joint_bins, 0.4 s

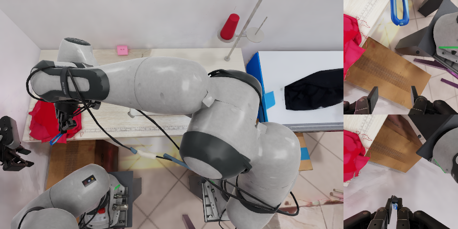R joints 42 31 19 -95 41 121 92, 238 386 239, -55 41 -72, -76 -60 23, 14. L joints 34 -28 25 -159 15 116 103, 139 524 193, -19 -21 -96, -81 -51 28, 56. Camera 67 8 919, 30 -6 -95, -5 -100 5

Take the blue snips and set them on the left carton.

150 152 132 153 128 146 150 0 129 129 127 128 127 129 129 159
